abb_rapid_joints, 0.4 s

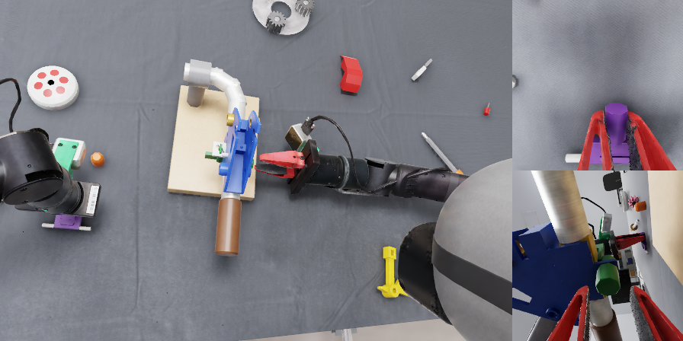R joints -4 149 -91 103 -31 -44, 367 12 90, 9 99 7, -22 9 -97, 26. L joints -11 119 -56 33 74 -59, 325 336 17, 7 -1 -100, -15 -99 0, 13. Camera 153 198 700, 31 -25 -92, -10 -97 24
T_ROB_R: MoveAbsJ [-3.8,148.6,-90.7,102.8,-31.2,-44.1], vmax, fine, tool0;
T_ROB_R: g_MoveTo 26.4;
T_ROB_L: MoveAbsJ [-11.3,119.4,-56.1,32.7,73.8,-58.8], vmax, fine, tool0;
T_ROB_L: g_MoveTo 13.1;

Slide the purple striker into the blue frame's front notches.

T_ROB_R: g_MoveTo 25.9;
T_ROB_L: MoveAbsJ [-15.2,118.2,-53.2,29.3,76.1,-59.4], vmax, fine, tool0;
T_ROB_L: g_MoveTo 0.0;
